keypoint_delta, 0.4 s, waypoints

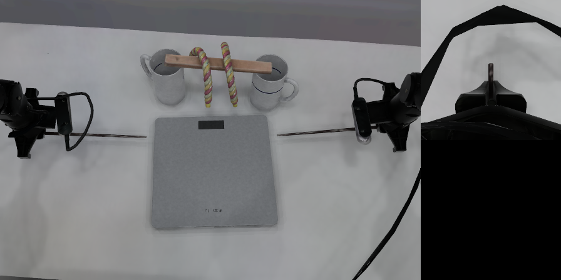R 379 803 435, 7 97 23, 6 22 -97, 6. L -374 802 418, -10 97 21, 1 -21 98, 6. Camera 869, 0 90 45, 100 0 0

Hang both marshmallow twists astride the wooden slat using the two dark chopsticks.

R512545503486505483484501494 L486547499518505485519501496
